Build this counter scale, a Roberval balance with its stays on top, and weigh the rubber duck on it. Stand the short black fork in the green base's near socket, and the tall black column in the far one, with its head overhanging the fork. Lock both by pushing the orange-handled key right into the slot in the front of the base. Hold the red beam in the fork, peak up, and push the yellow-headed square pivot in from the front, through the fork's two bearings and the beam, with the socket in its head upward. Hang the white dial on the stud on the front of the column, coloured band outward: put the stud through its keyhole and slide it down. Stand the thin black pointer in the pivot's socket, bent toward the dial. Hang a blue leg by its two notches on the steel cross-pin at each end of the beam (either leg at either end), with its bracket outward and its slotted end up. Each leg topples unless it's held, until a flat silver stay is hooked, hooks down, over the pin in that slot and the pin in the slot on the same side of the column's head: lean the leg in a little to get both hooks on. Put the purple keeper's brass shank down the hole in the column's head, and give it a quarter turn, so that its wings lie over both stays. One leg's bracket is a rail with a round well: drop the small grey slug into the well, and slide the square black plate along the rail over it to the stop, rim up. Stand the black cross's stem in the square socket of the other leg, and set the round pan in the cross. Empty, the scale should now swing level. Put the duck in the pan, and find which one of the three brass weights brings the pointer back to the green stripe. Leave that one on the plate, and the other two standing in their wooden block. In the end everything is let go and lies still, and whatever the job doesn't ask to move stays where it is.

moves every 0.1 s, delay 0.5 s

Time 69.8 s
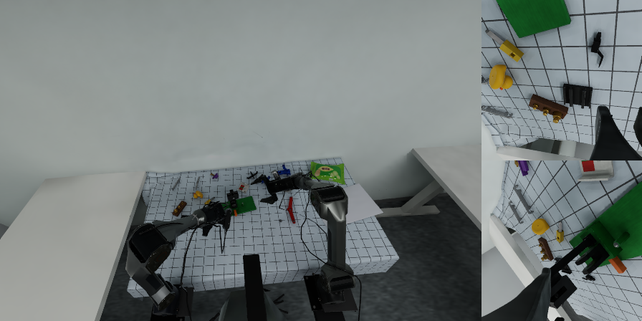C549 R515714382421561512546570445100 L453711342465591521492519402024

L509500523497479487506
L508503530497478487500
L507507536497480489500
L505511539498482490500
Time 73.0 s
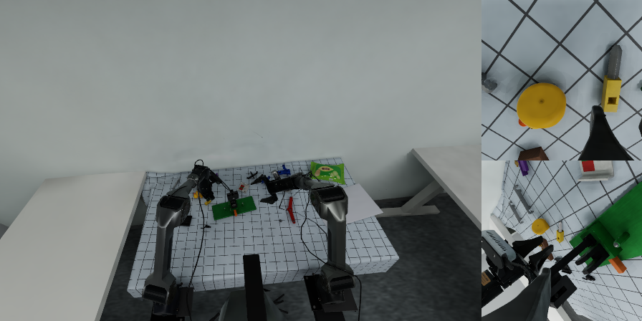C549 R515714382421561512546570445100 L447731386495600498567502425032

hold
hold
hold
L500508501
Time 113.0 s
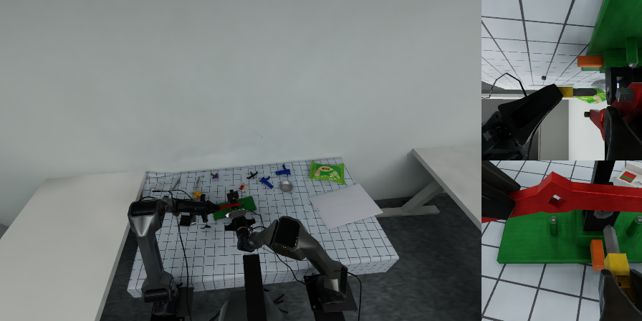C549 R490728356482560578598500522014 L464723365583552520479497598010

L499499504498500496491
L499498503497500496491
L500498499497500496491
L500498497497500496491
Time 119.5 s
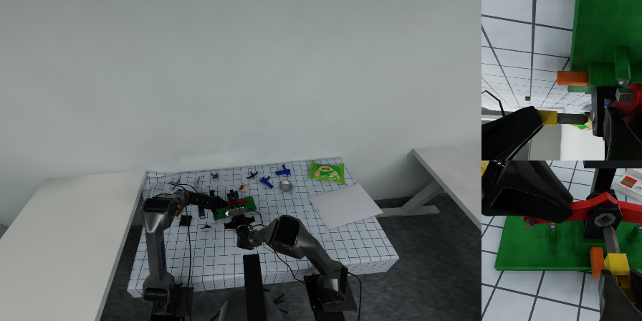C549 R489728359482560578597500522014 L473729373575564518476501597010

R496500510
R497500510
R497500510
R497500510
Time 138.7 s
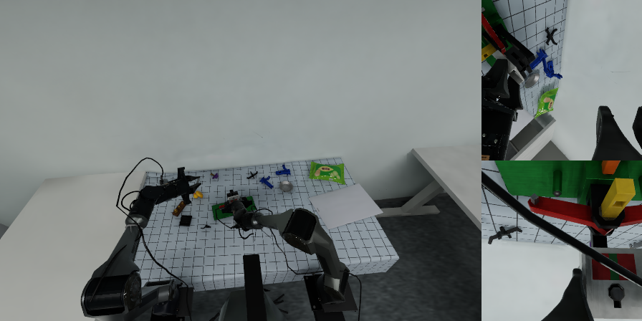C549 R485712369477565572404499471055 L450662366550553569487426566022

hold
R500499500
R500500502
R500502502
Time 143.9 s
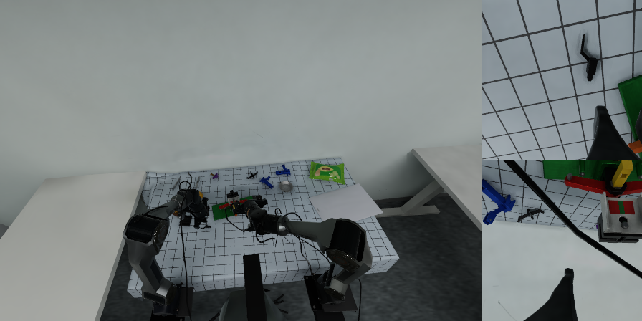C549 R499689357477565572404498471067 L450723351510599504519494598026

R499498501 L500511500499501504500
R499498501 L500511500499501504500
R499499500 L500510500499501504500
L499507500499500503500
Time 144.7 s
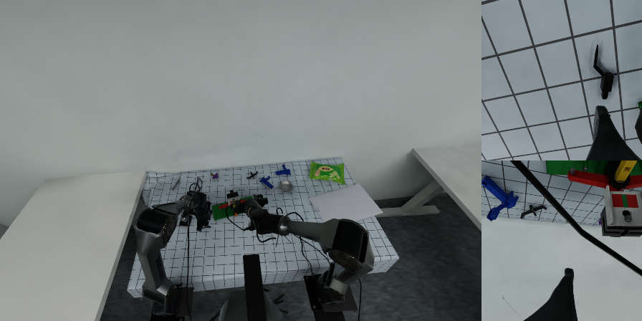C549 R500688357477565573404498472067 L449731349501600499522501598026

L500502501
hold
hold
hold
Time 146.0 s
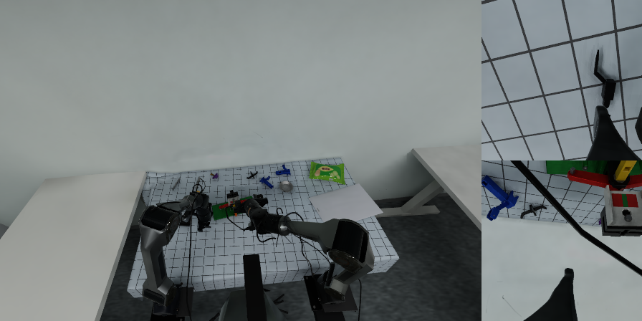C549 R500688357477565573404498472067 L450735351500600499522501598026

L498511495
L498511495
L498508495
L498505495499500501489
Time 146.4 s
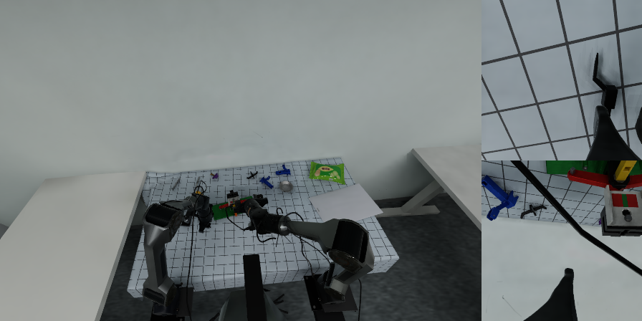C549 R500688357477565573404498472067 L450739351500600500522500598026

L498503494499500501489
L498503494499500500494
L498502494
L498502495
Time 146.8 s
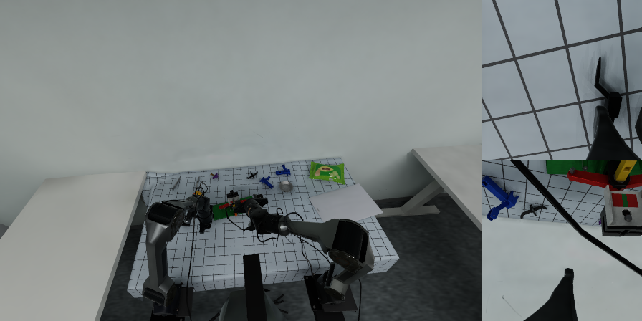C549 R500688357477565573404498472067 L450741351500600500522500598026

L498501496
L499501498499500500494
L500500499500501500494
hold
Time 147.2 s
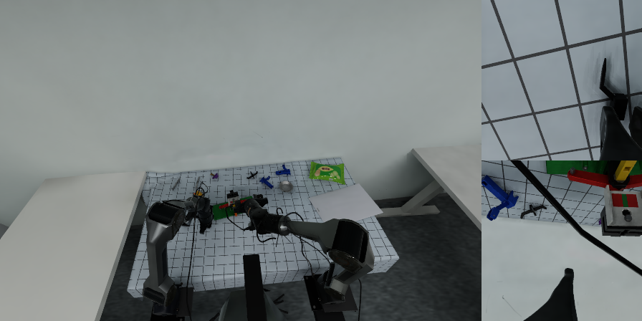C549 R500688357477565573404498472067 L450742351499600500522500598016

hold
hold
hold
L500500500500500500491
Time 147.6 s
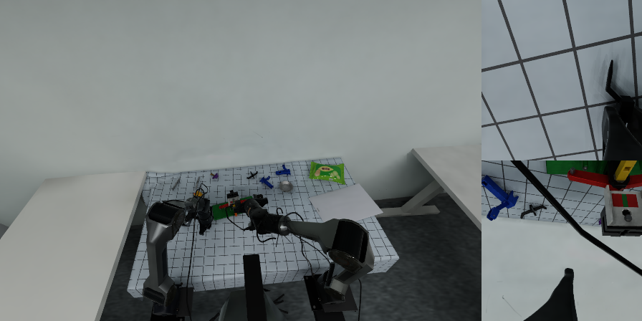C549 R500688357477565573404498472067 L449742350499600499522501598010

L500500500500500500491
L500500500500500500492
L500500500500500500492
L500500500500500500492
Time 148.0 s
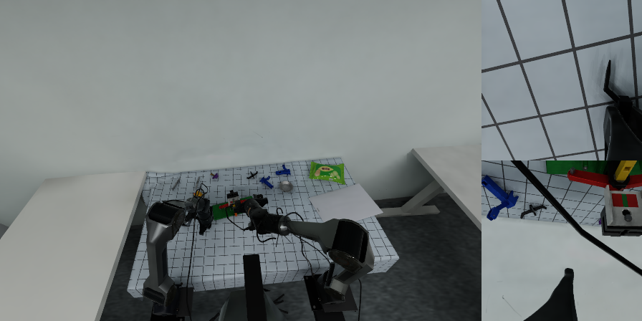C549 R500688357477565573404498472067 L449742350499600499523501597010

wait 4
R502502496498497504492 L500491498500502500492
R503505491496494507492 L499483496501504500492
R504507487494491512484 L499481492503509500492
R504509485493490514488 L499482488504513501492
R505509483491490516482 L500486485505518501492
R506510482490489516487 L500488486507521501492
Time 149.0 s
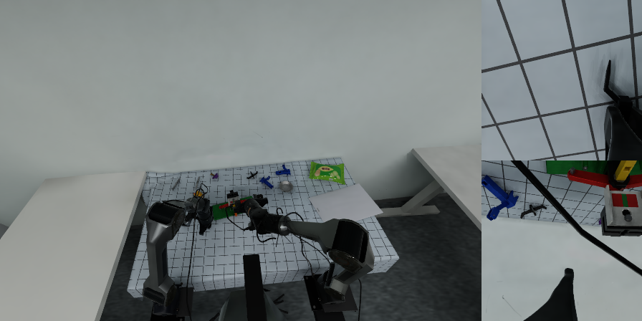C549 R500687357477564573404498472064 L449742350499600499523501597009

R506511481488489516483 L502490490509522500492
R506511479486488516488 L503490492510523500492
R505511479484489516490 L505490494511524500492
R505511478484489516495 L507490495511524500492
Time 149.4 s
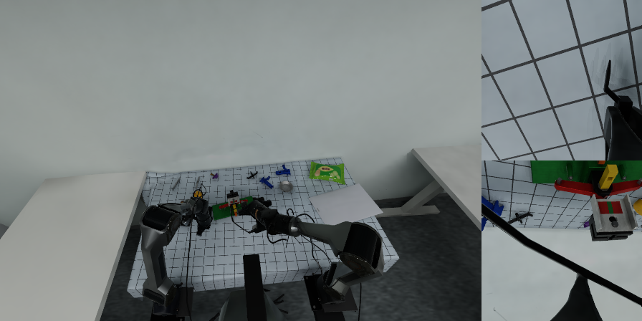C549 R502689353461565565409483463043 L449737345499600502534498594009

R505511478483489515500 L508490497511524499492
R506511477483489514500 L509490499511524499492
R503508483488492509500 L510490500512524500492
R501506489492496505500 L512490500512524500492
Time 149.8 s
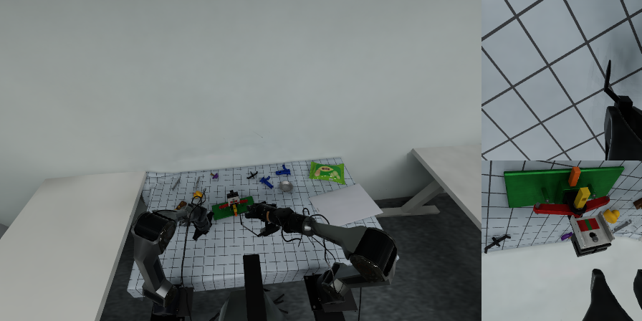C549 R505692348443565550418462457024 L450734341501599511555491583009

R500505494495499502500 L513489501512523500492
R501505497496500502500 L514489502512524499492
R501505497496500501500 L515489502512523499492
R501506497496500501500 L516489502513523499492
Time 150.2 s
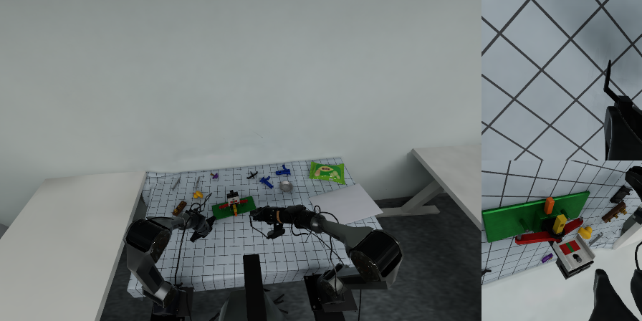C549 R507694342429563533430444455022 L452732339505598520574483565009

R500505498 L518488502513522499492
R500503499 L518487503513523500492
L519487503513523500492
L520487503514523499492
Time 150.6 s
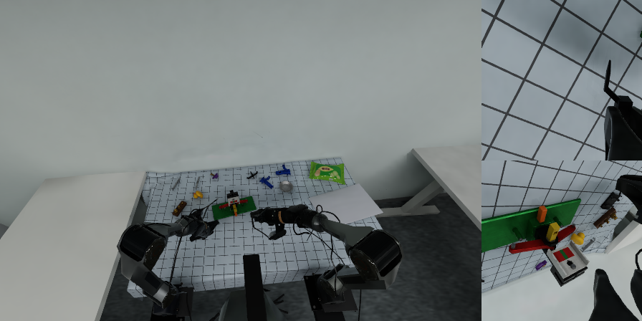C549 R507694341428562531431443456022 L455729339511595529588477541009

L522486503514523499492
L523486502514523499492
L524485502514522499492
L525485502514522499492
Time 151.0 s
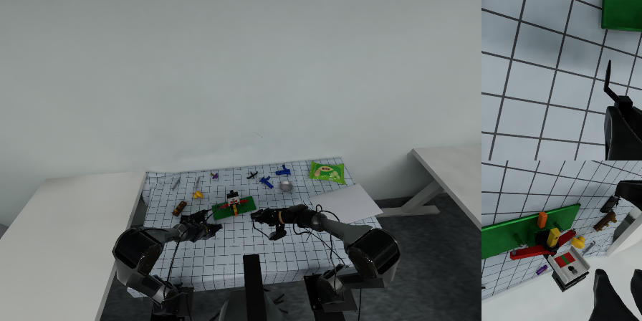C549 R508695341428563529431441457022 L461726338520590538595473513009

L526484502515522499492
L526483502515522498492
L527483501515521498492
L528482500515521498492
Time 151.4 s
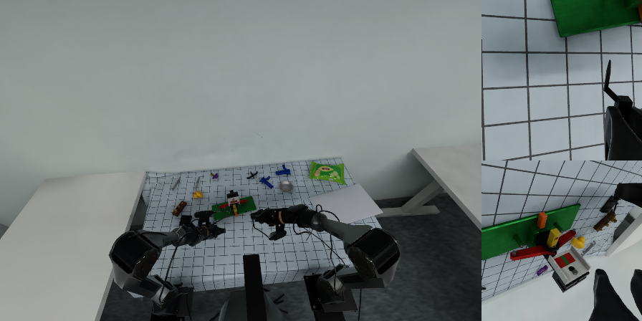C549 R508695341428563529431441457022 L466723338529586542596473490009

L530482500516522498492
L531481500516521498492
L532481500516521497492
L533482500516521498492
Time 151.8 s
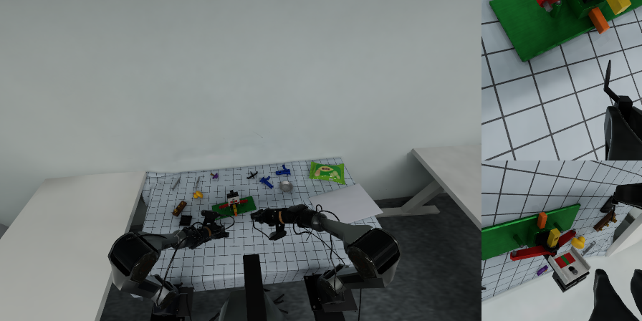C549 R508695341428563529431441457022 L473720338539580546590476464009

L533483500516520497492
L532485501514518497492
L529486502512515497492
L521489503508510498492
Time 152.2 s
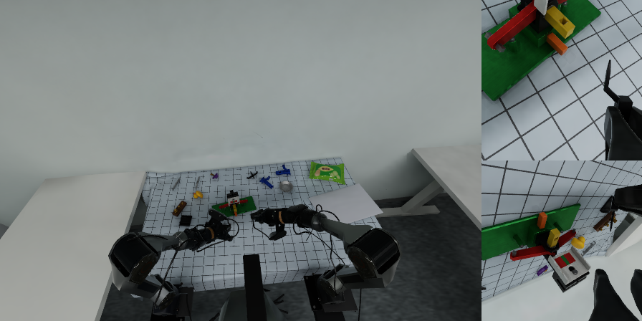C549 R508695341428563529431441457022 L482715338550572548580483442009

L518490503507508498492
L517491503507507498492
L518491503507507497492
L517490503506507497492
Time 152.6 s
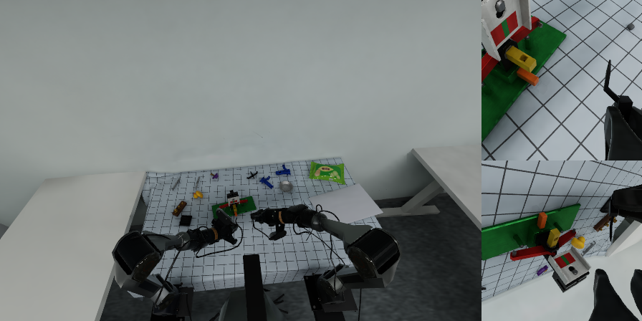C549 R508695341428563529431441457022 L490712337560565546566492425009

L517490503506506497492
L516490503506506497492
L516491502506506497492
L513492503504504497492
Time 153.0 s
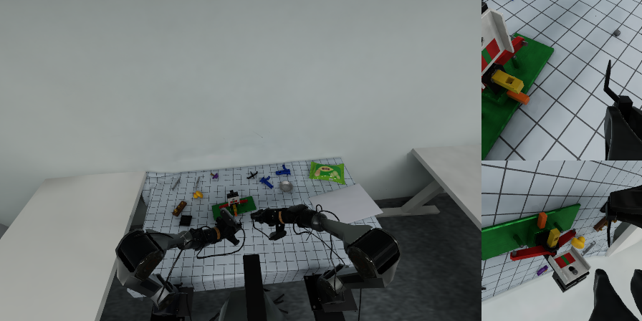C549 R508695341428563529431441457022 L493711337563563545560496420009

L511493503503503498492
L509494503502502498492
L508494503502502498492
L507495503502502498492
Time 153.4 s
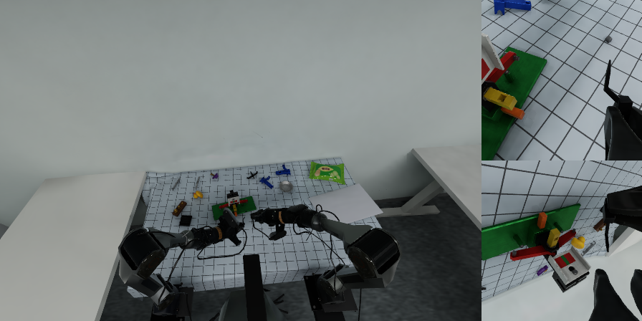C549 R508695341428563529431441457022 L496710337567560545556500417009

L507494503
L506495502
L503497501
L502499500
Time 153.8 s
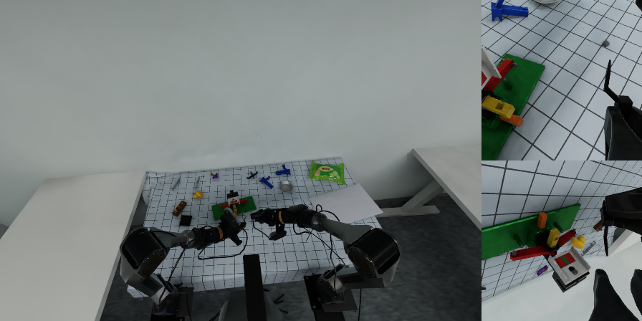C549 R508695341428563529431441457022 L497710337567559544555500417009

L501499500
hold
hold
hold
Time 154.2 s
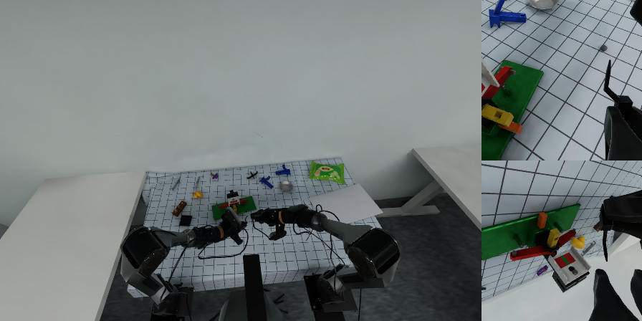C549 R508695341428563529431441457022 L499708338569558544554501416009

hold
R494506502
R488510504501500500500
R486510505
R487508506
R490506507
R491505507
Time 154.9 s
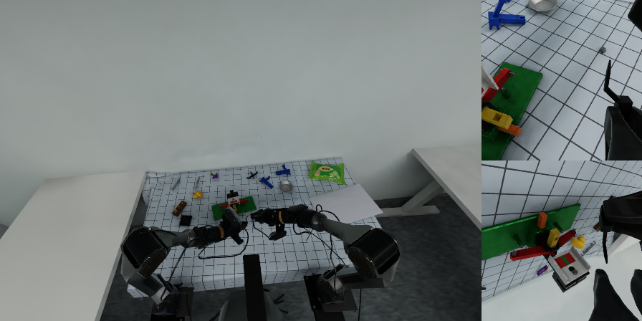C549 R508696341428563529431441458022 L499708338569557544554501416009

R492505506
R492505505
R493505505502500500500
R493505505
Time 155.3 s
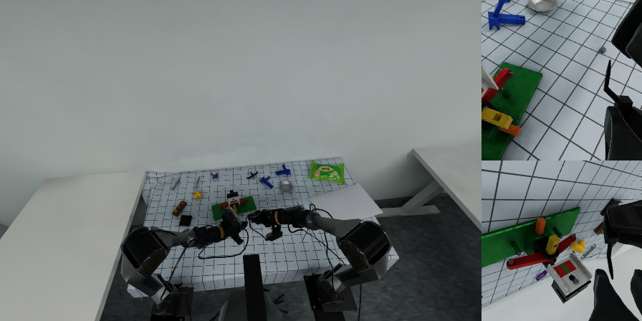C549 R504699341427563528432440458022 L499708338569557544554501416009

R494502504
R495500502502499500487
R496499501502499500487
R497498501502499500494
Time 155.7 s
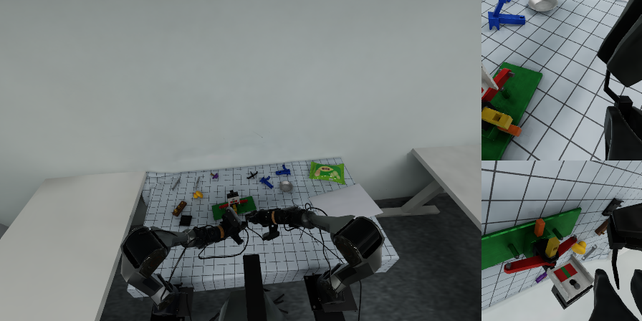C549 R501701343428563529432440458022 L499708338569557544554501416009

R497498501
R498499501
R498499500
hold
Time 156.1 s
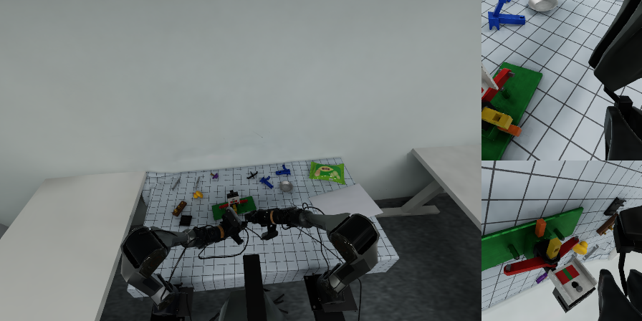C549 R500702343428562529432440458008 L499708338569557544554501416009

hold
hold
hold
hold
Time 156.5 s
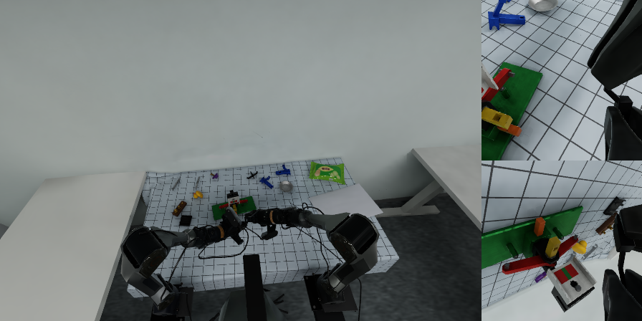C549 R500702344427562529432441457008 L499708338569557544554501416009

R500500500500500500492
R500500500500500500492
hold
hold
hold
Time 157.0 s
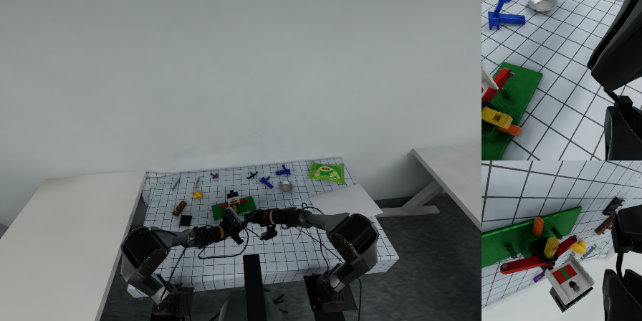C549 R500702343427562529432441457008 L499708338569557544554501416009

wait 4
L500500500500500500514
L500500500500500500514
L500500500500500500511
hold
hold
hold
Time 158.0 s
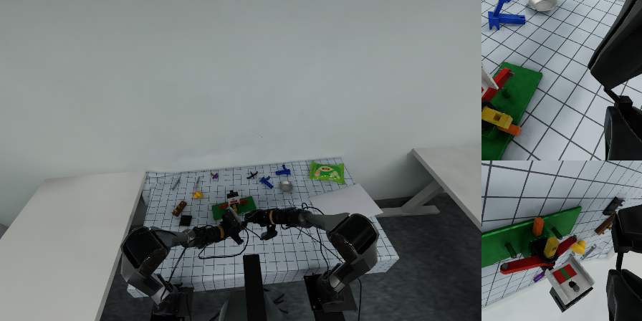C549 R500702343427562529432441457002 L499708338569557544554501416011

L492494496
L485489491
L478486487
L474488486
L480495490497499502500
L488501494497499502500
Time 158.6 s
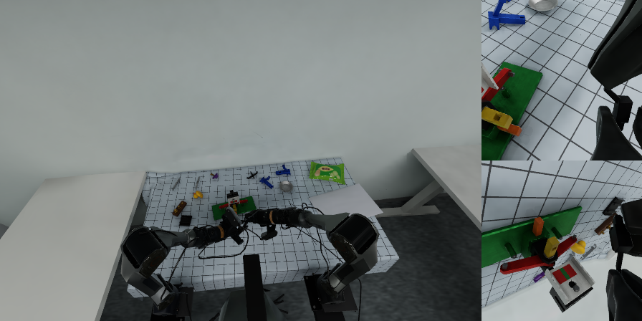C549 R500702343427562529432441457002 L499706337569557545553501415022

L493505498498498501500
L494505499
L495505499
L496504499
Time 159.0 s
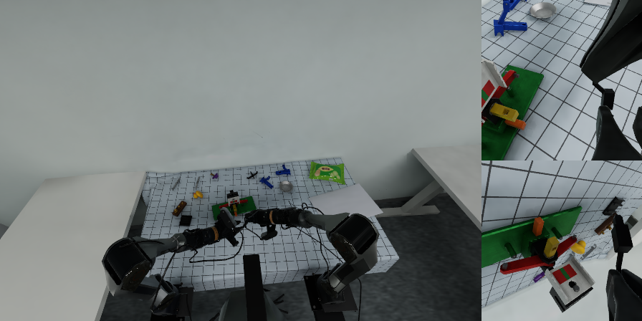C549 R500702343427562529432441457002 L493701334570556544552502415022

L497502500
hold
hold
hold
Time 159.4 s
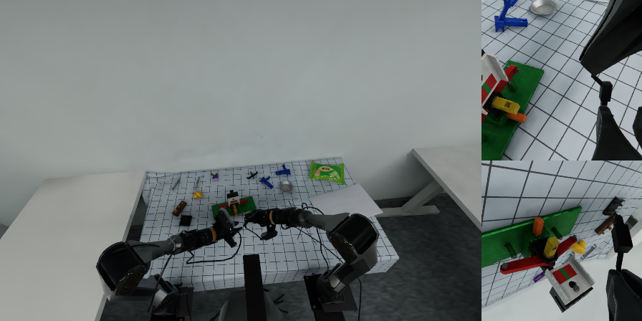C549 R500702343427562529432441457002 L492702333569557544553501415022

hold
hold
L493493510501496502500
L485487520503491504500
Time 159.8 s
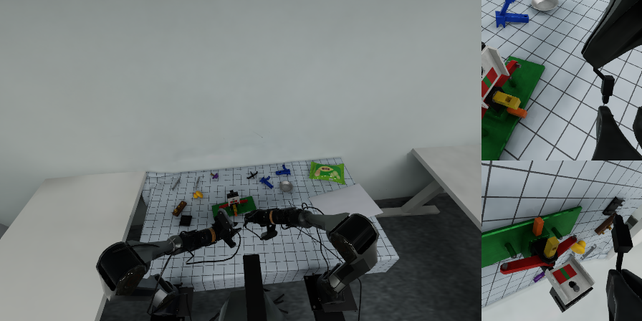C549 R500702343427562529432441457002 L492702333568558544554501416022

R499504505500502496498 L477482527504487506500
R497509509500503493498 L473479530504484506500
R498511510500503491498 L476481526503486505500
R498514511501504490498 L473480523501485505500
R498515512502504489498 L470478521500484506500
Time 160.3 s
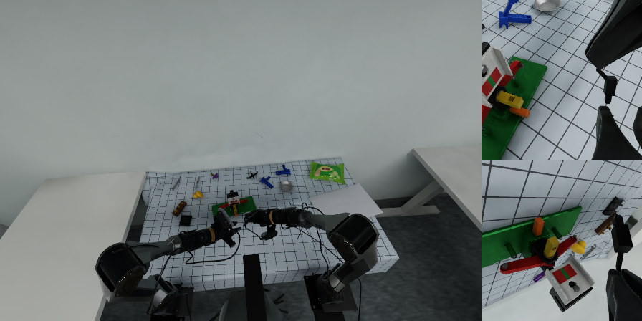C549 R500702343427562529432441457002 L490701335566558547556503418022

R497515513502505489498 L469477519500484505500
R497513516503506488498 L467475513498484505500
R497513517504507487498 L465473508496484504500
R497512517504507488498 L465473505495485504500
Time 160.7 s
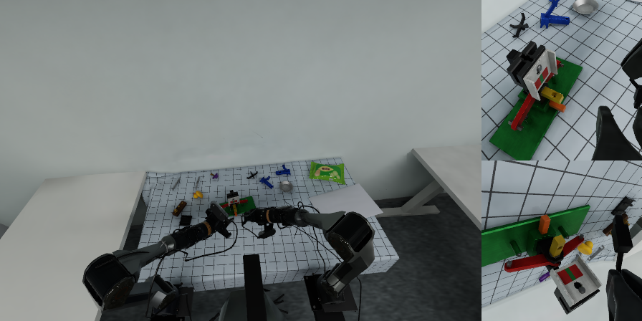C549 R498705346433567532427447457002 L481695343555559559568509428022

R497511517505507488498 L467474496493487502500
R496508517506508488498 L469473488491488501500
R496507517507508489498 L470473483490489501500
R496505516508509490498 L474473477489492499500
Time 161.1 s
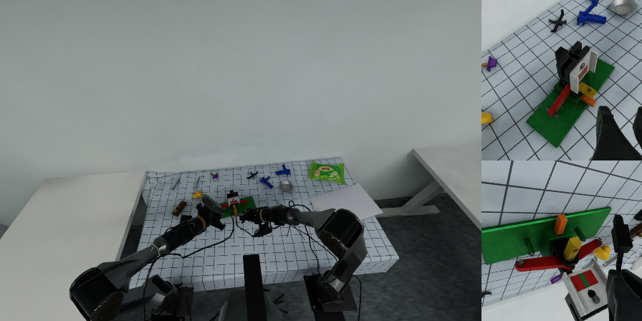C549 R496709351443573538419458459002 L471686347540562568580512442022

R496503516508508491498 L477475472489494498500
R496501515508507491498 L481477470489496498500
R497500511507506493498 L487483475491497499500
R496498511508507493498 L493490485495498500500
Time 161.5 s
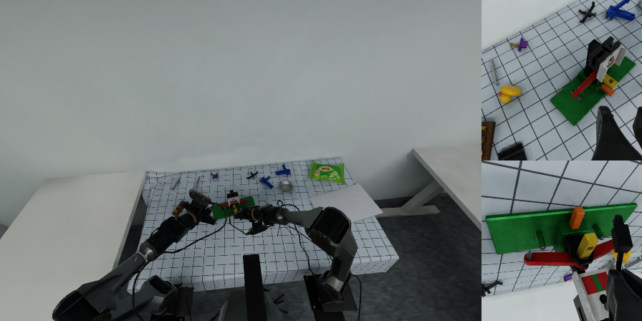C549 R493712356455577546412471463002 L460678345529568568588509453022

R494496513510508492498 L497495494
R493494514511508492498 L499497498
R494494513511507493498 L499497500
R496495513508506495498 L499497500
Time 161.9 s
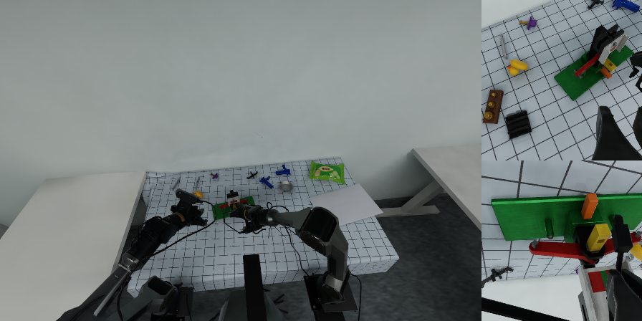C549 R490713360466576555407482467002 L454670336527574562591501458022

R498497513506504496498 L499496500
R500497511504503497498 L499497500
R501499509502502498498
R502500510
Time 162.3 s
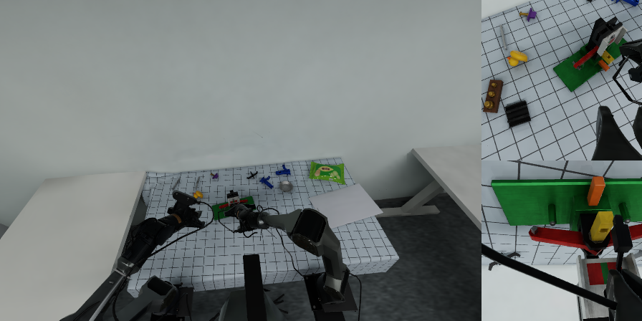C549 R487713363475572565404492472002 L453670335527575561591501459022

R501500510
R502500511501501498498
R504499510
R505499507
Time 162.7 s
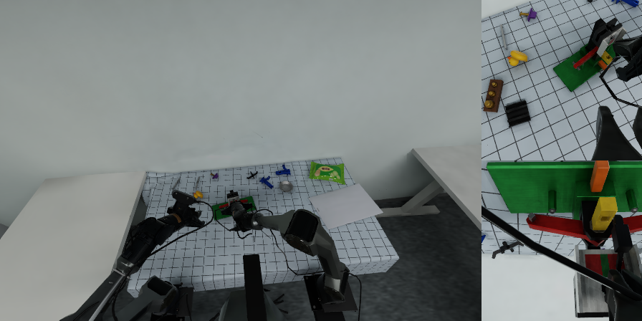C549 R485712365479570568403495475002 L453669335527575561591500459022

R506499506
R505499505
R505499505
R505499505
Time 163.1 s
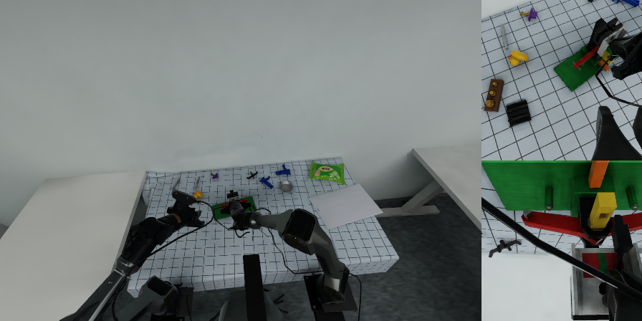C549 R483713367479570568403496474002 L453669335527575561591501459022

R505499504
R504499503
R502499501
hold
hold
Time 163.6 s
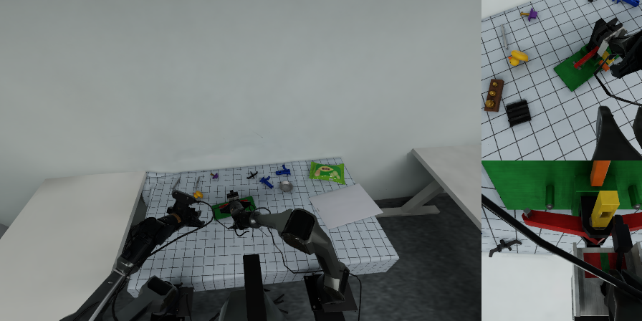C549 R484713368480570569403496475002 L453669335527575561591501459022

hold
hold
R500501501499500499498
R500502503
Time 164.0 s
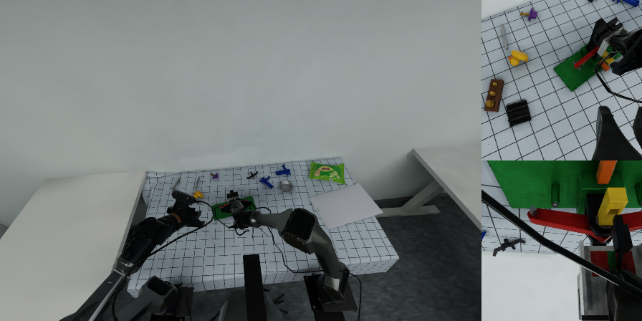C549 R485713369480570569403497476002 L453669335527575561591501459022

R500504503
R500506502
R499507501498500500498
R499507502
R498507502499500500498
R497509501
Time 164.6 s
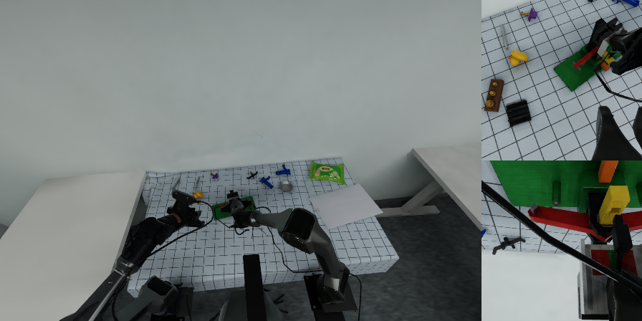C549 R485713369481570569403498475002 L453669335527575561591501459022

R498510500498501500498
R500500500500500500498
hold
hold
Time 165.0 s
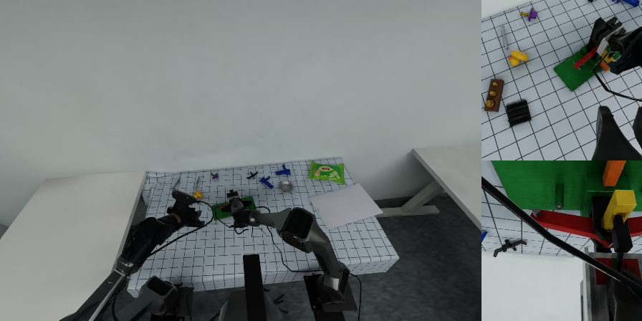C549 R485715370482571569403499475002 L453669335527575561591501459022

hold
R501501499499500503498
R502502499499500505498
R502502499498500508498
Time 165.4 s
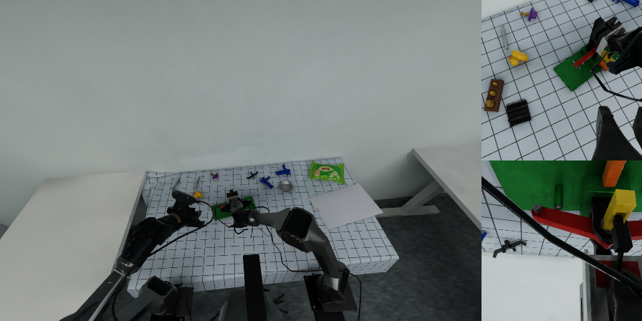C549 R485715370482571569403499475002 L453669335527575561591501459022

R503502499498501510498
R501505499497501507498
R500507499497501504498
R499508499498500502498
R499511499
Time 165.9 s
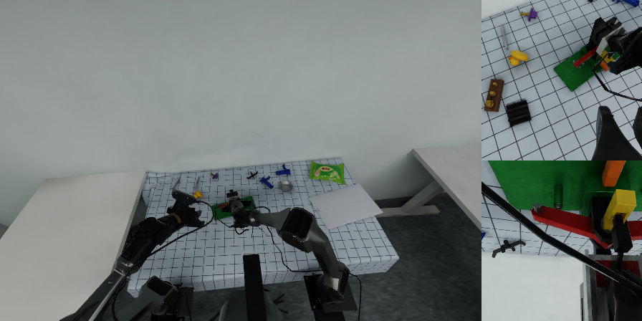C549 R485715370480570569403497475002 L453669335527575561591501459022

R500514498
R500514498497500501498
R501516497497500501498
R502519495496500500498
